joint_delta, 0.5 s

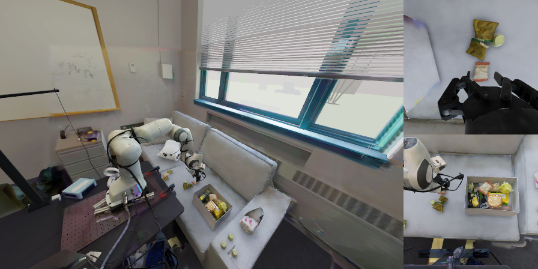R joints 5 79 -3 -88 4 163 7, 550 19 53, -9 -1 -100, 13 99 -3, 69. Camera -73 -677 1075, 62 64 -45, 74 -67 6

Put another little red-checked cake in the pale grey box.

R493523508531500502515501
